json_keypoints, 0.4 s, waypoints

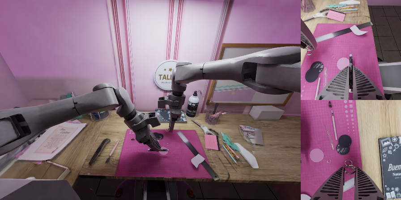R 317 -94 59, 1 5 -100, 99 -12 0, 33. L 167 -10 62, 0 -50 -87, -100 0 0, 7. Base. Camera -239 26 584, 86 1 -51, 1 -100 0
{"right": {"points": [315.8, -100.1, 179.1, 290.9, -91.0, 59.1, 343.2, -97.4, 59.3]}, "left": {"points": [167.7, 49.8, 166.0, 153.8, -10.2, 62.1, 181.1, -10.2, 62.1]}, "base": [0.0, 0.0, 0.000]}

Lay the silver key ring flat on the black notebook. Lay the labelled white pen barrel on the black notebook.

{"right": {"points": [316.1, -99.9, 178.7, 292.2, -90.9, 58.7, 342.5, -97.1, 59.0]}, "left": {"points": [168.4, 50.0, 165.9, 156.1, -10.1, 62.1, 179.8, -10.0, 61.9]}, "base": [20.8, 0.0, 0.000]}
